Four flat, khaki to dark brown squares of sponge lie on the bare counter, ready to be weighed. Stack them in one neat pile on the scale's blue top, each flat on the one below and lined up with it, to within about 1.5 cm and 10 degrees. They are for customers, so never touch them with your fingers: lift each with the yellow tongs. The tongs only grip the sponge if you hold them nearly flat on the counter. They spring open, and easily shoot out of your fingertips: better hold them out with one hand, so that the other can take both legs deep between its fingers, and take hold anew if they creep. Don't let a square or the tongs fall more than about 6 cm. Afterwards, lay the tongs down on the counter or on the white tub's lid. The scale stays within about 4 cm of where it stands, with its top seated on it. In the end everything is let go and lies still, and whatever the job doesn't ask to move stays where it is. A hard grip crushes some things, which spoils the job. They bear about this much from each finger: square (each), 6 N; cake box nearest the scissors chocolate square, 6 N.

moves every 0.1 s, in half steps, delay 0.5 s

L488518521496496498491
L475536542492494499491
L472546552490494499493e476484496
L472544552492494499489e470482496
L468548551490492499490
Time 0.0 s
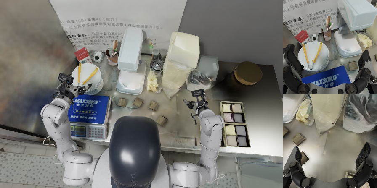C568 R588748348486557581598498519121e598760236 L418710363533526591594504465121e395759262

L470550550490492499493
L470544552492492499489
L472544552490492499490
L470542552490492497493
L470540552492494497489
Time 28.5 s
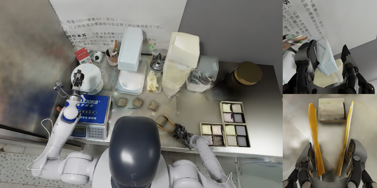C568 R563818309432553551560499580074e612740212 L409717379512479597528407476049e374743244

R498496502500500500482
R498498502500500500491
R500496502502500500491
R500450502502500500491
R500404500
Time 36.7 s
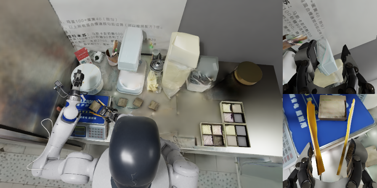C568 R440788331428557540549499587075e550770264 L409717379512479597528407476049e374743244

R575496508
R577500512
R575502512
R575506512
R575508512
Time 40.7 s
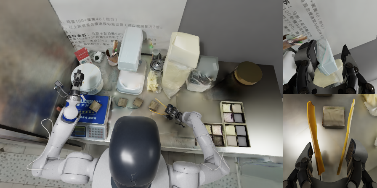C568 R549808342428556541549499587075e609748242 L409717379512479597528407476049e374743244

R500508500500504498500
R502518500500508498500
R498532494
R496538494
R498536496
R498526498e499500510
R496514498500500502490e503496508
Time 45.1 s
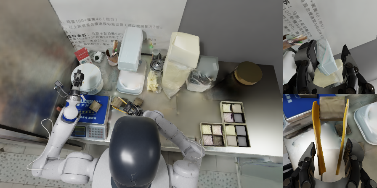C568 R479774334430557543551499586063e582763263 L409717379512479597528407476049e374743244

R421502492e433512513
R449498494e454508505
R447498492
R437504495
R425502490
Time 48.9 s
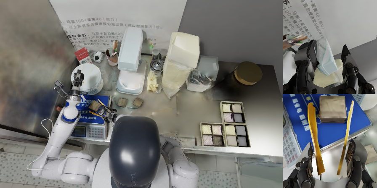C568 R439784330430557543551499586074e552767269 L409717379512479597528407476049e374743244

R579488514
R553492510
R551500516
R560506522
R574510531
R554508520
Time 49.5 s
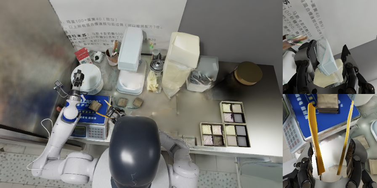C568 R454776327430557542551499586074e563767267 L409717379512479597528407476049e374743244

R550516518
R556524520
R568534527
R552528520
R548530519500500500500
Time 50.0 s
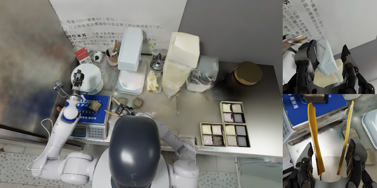C568 R468777332430557542551499586074e575766264 L409717379512479597528407476049e374743244

R552534520
R568544527e528494476
R550530518e517498483
R547530517
R552534520
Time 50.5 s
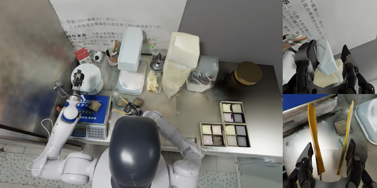C568 R480783336429556542550499586074e583764260 L409717379512479597528407476050e374743244

R566544525
R548530519
R547530517
R554532520
R564540525498500498500
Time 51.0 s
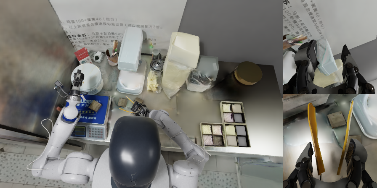C568 R492790340428556542550498587074e589762256 L409717379512479597528407476050e374743244

R548528519
R540520519
R535516517
R537518517
R529514514
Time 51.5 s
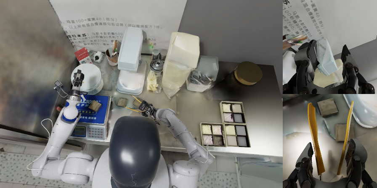C568 R504799345428556541549499587074e593760254 L409717379512479597528407476050e374743244

R523510512
R519506511
R517504511
R515502511
R515502509
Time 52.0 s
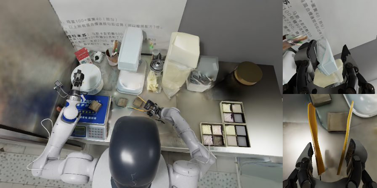C568 R513805348428557541549499587074e595759254 L409717379512479597528407476050e374743244

R515502509
R515504509
R511500507
R506496506
R504494506
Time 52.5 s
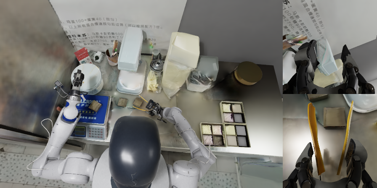C568 R516808349429557541549499587074e596758254 L409717379512479597528407476050e374743244

R502496506
R502496506
R502496504
hold
hold
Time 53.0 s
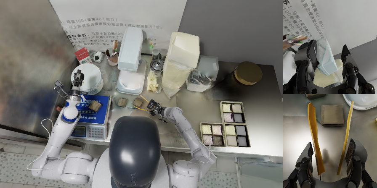C568 R518809350429557541549499587074e596758254 L409717379512479597528407476050e374743244

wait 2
R502510498
R502520496502500498500
R502536494
R497544492
R498540494
R498530494
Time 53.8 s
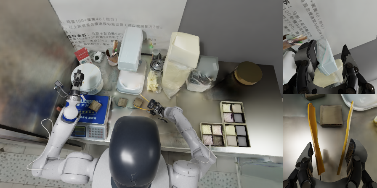C568 R518808350429557541550499587074e596758254 L409717379512479597528407476050e374743244

R498518496498498500490
R498510496
R498504498500500500482
R498502498500500500482
R498502498500500500482
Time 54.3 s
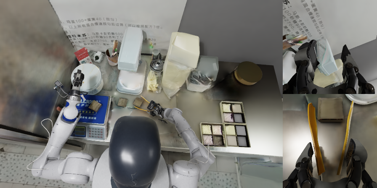C568 R519815350430557542550497587074e595759254 L409717379512479597528407476050e374743244

R496502496498500500482
R498502498498500500491
R498502498500500502491
R500452498500500500491
R502406498
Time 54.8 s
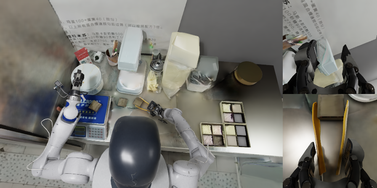C568 R519816350429557542549498587064e594759254 L409717379512479597528407476050e374743244

R501418508
R503466510
R504498502
R502498502
R502498502
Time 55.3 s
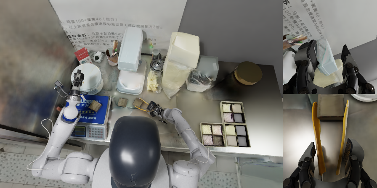C568 R518812349429558540549500587063e595759254 L409717379512479597528407476050e374743244

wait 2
R461472493
R422448482500500502490
R394428474502498506490
R396430476
R396430476
R394428476
R394428476
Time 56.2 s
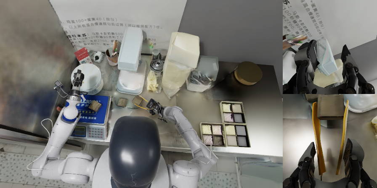C568 R515803349431558542551498586063e596758254 L409717379512479597528407476050e374743244

R396428476
R408440479e434518529
R418452482e438516523
R425462484
R451474488
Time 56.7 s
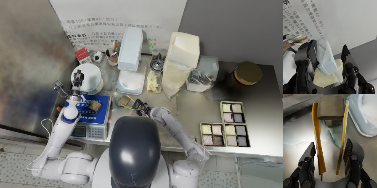C568 R491787343430558542551499586063e587762259 L409717379512479597528407476050e374743244

R449482488
R439490489
R422488482500500500490
R449490488
R447490486
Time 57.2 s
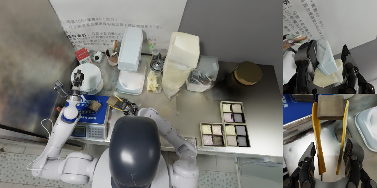C568 R472776338429557542550499587063e573765265 L409717379512479597528407476050e374743244

R439492489
R426490481
R449492488
R459506491
R464516495
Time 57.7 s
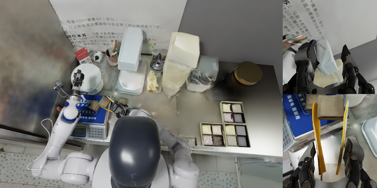C568 R458773335429557542551499586063e563766269 L409717379512479597528407476050e374743244

R463518491
R469514492
R475514494
R482510495
R490512497
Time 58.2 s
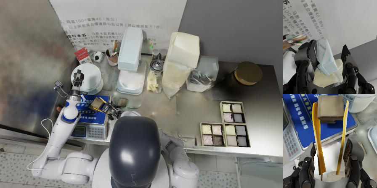C568 R446773333429557542551498586063e554766271 L409717379512479597528407476050e374743244

R496514500
R500516500
R500514500
R500514500
R500516500
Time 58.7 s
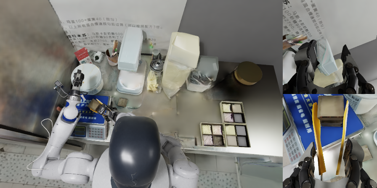C568 R440776331429557542550499586063e550766271 L409717379512479597528407476050e374743244

R500512500
R500508500
hold
hold
hold
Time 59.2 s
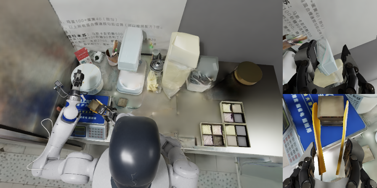C568 R439778331429556542551499586063e550766270 L409717379512479597528407476050e374743244

hold
hold
hold
R500500500500502500514
R500500500500502500507
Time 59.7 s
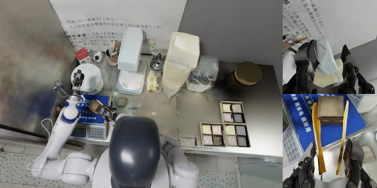C568 R440779331429557542551499586063e550767270 L409717379512479597528407476050e374743244

hold
R500498500500500500495
R500498500500500500495
R500498500500500500495
R535474485500500502505
R570448473
R582454496500496500500
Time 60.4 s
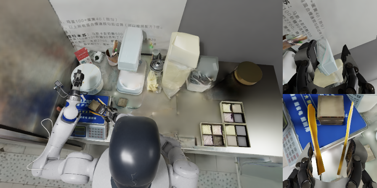C568 R440780331430557543551498586075e551767269 L409717379512479597528407476050e374743244

R576474520500494500500
R575486537502494500500
R569494543502492500500
R566504551502494498500
R566510557500494498500
R545508539
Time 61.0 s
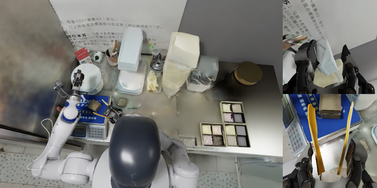C568 R451773328428557540548500588075e559767268 L409717379512479597528407476050e374743244

R541522537502498498500
R539538533500492500500
R553552542498492498500
R538532531
R532536526500498498500
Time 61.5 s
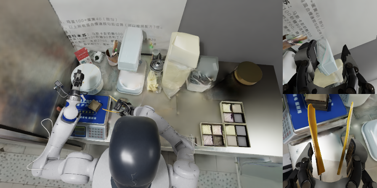C568 R465772337425557534541499591075e570764270 L409717379512479597528407476050e374743244

R528548524502494500500
R540568531500494498500
R528546520
R528544522498496498500
R528550524500492500500
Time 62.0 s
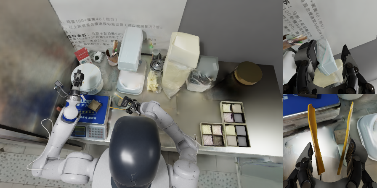C568 R474780344423557530535499594075e575762270 L409717379512479597528407476050e374743244

R538562529500494496500
R528542520
R521532518500496498500
R517530517
R519530517498498500500
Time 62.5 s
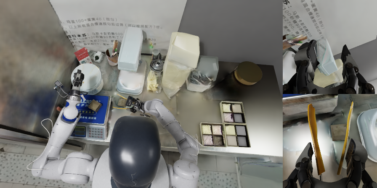C568 R480792349421556525529499596075e577761271 L409717379512479597528407476050e374743244

R515524511498496500500
R513520511
R509516509
R507512508e511484515
R506510506502498500500e513480517
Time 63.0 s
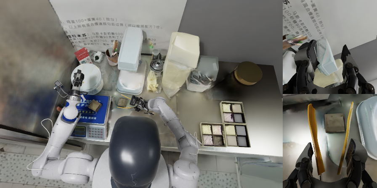C568 R485802353421557521525499597075e576760273 L409717379512479597528407476050e374743244

R513512509
R515512509
R511510507500498498500
R504506504
R502502504e505490508
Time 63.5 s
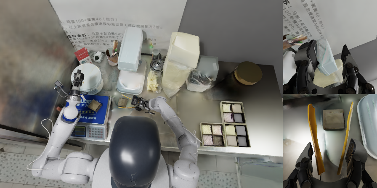C568 R487806355420557520523499597075e576758275 L409717379512479597528407476050e374743244

Re506492506
R504500504
R504500504
R504500504
R504500502
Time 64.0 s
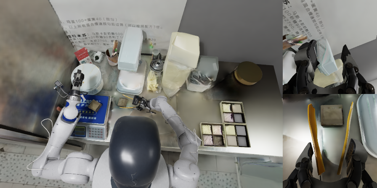C568 R489808356420557519522499598075e577756277 L409717379512479597528407476050e374743244

hold
hold
hold
hold
R502508502
R504516504
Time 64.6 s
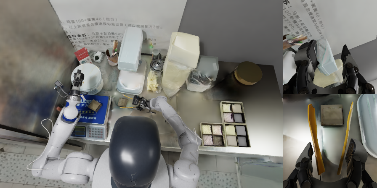C568 R489809356421558519522499598075e577756278 L409717379512479597528407476050e374743244

R504532502
R500538500
R500536498e493492513
R500530496e497488514
R502516498500498498490
R504506500
R502502500500500500482
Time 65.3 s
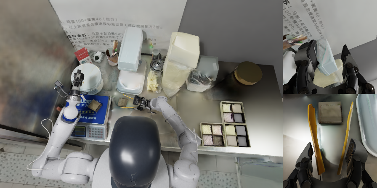C568 R490812357420557519522498597075e577755278 L409717379512479597528407476050e374743244

R500502500498500500482
R500504498498500500482
R500502498500498500482
R500502498500498500491
R500502500500500500491
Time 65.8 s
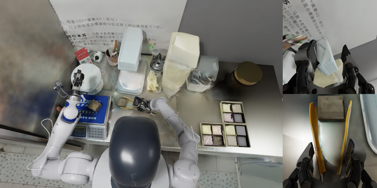C568 R490816357420557519522498598068e576754280 L409717379512479597528407476050e374743244

R500454500500500498491
R500406500
R498418504
R500464506
hold
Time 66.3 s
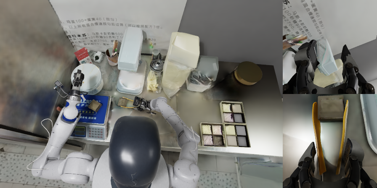C568 R490816357420557518521499598063e576754280 L409717379512479597528407476050e374743244

hold
hold
R480460477500506502490
R465426455500512502490
R451402439502510504490
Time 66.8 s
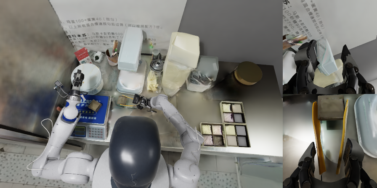C568 R490805357421558518521499598063e581752279 L409717379512479597528407476050e374743244

R453404439502510504490
R453404441502512502490
R453406441500512502490
R440412444502512502490
R426422447502512502490e454522507
R417448458502508504490e437524513
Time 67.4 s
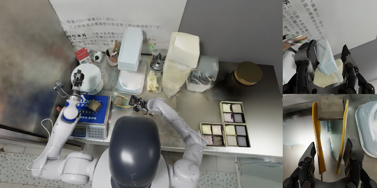C568 R483791349422558525530499595063e584753275 L409717379512479597528407476050e374743244

R416470472500506504490
R420488482500506502490
R447490488
R449492490500504500490
R439492495500508500490
